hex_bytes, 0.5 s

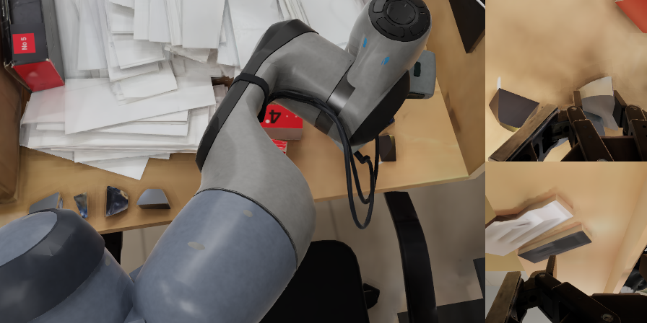R 445 457 410, -6 86 50, -99 2 -15, 87. L 145 840 366, -1 99 10, -62 -9 78, 35. Camera 861, -4 95 31, 100 5 0

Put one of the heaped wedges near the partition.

8008008008008008000007316134E887C788B18FFF
